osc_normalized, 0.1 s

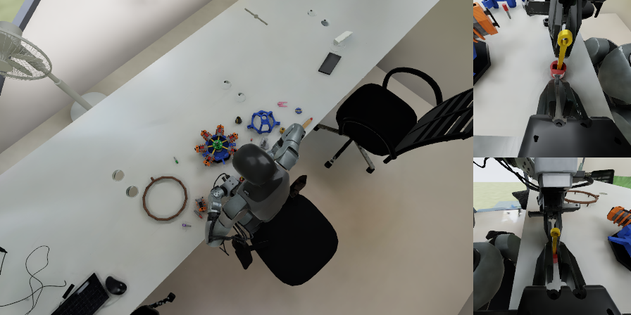R 104 -8 52, 13 95 -28, 99 -13 0, 5. L 109 28 20, -6 -81 -59, -100 7 0, 6. Camera -76 196 1235, 23 -20 -95, -68 -74 -1

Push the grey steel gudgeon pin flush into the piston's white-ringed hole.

[-0.004, 0.002, 0.002, 0.004, 0.002, 0.006, 1.00, 0.000, 0.005, 0.000, 0.000, 0.000, 0.000, 0.56]
